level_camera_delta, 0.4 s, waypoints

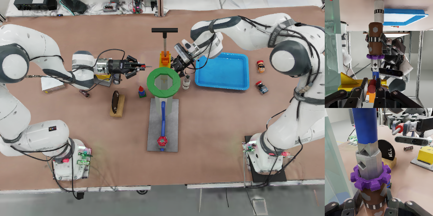R 1 969 579, -78 47 -42, -48 0 88, 41. L -118 883 580, 100 0 -2, 2 0 100, 14. Camera 1120, -2 93 37, 100 2 0

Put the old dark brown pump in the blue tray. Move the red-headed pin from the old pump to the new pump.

R499500503501500500460 L501499502500501500486
